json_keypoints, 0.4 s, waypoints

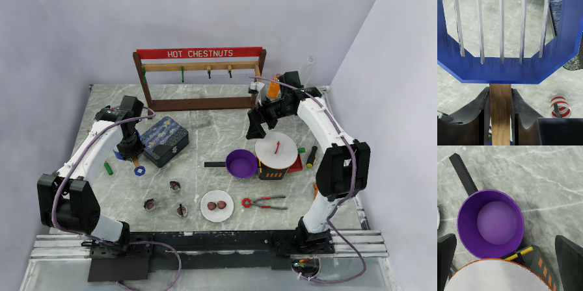R 364 -143 187, 19 70 -69, 85 -47 -24, 87. L 271 278 148, 25 22 -94, 48 -88 -8, 16. Camera -175 17 953, 52 -4 -85, -2 -100 3
{"right": {"points": [341.3, -226.2, 270.3, 318.5, -117.4, 200.1, 409.6, -167.9, 174.3]}, "left": {"points": [240.6, 251.0, 261.0, 279.7, 261.8, 146.7, 262.6, 293.2, 149.4]}}

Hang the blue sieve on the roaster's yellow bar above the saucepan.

{"right": {"points": [330.2, -273.1, 306.8, 324.9, -154.5, 250.1, 391.9, -223.4, 201.8]}, "left": {"points": [253.6, 222.0, 270.8, 289.9, 224.2, 156.0, 287.2, 244.0, 157.2]}}
